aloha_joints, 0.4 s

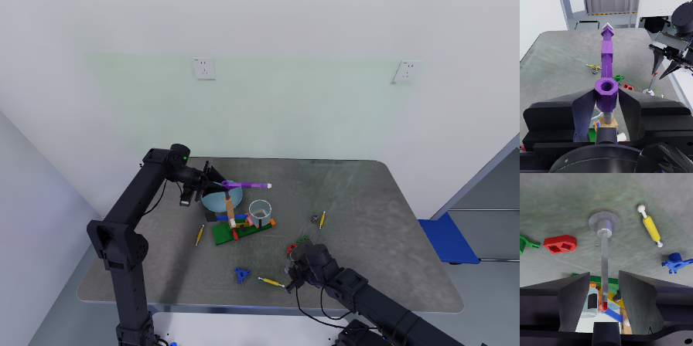R joints 34 56 26 -21 -1 -7, 214 -148 98, 48 42 -77, -66 75 1, 28. L joints -8 115 120 -76 65 -105, 401 89 302, 0 -91 -41, -100 2 -3, 24. Camera -75 -39 849, 70 1 -71, 2 -100 0
[-0.138, 2.007, 2.088, -1.335, 1.127, -1.839, 0.27, 0.588, 0.984, 0.449, -0.373, -0.022, -0.125, 0.32]

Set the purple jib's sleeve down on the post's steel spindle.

[-0.139, 1.999, 2.066, -1.320, 1.109, -1.870, 0.00, 0.587, 0.982, 0.449, -0.373, -0.021, -0.125, 0.33]
